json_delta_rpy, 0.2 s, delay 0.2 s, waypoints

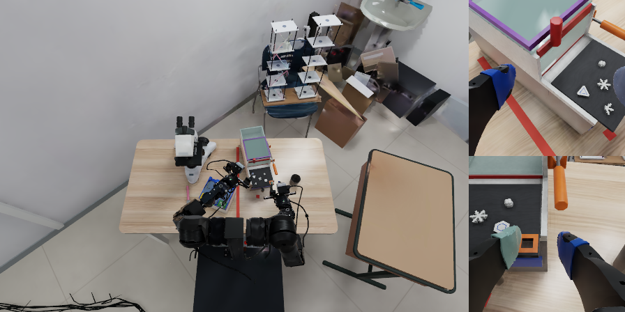R 318 -198 140, 93 17 -32, 18 -98 0, 31. L 366 -40 213, 70 -60 -38, -65 -76 -1, 80. Camera -167 -11 1354, 47 2 -88, 1 -100 -2

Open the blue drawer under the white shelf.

{"right": {"position": {"x": -46.5, "y": 47.2, "z": -61.1}, "rotation": {"roll": -3.0, "pitch": 14.7, "yaw": -0.6}, "grip": 0.38}, "left": {"position": {"x": -27.1, "y": 18.5, "z": 12.7}, "rotation": {"roll": 0.5, "pitch": 1.0, "yaw": -3.5}, "grip": 1.00}}
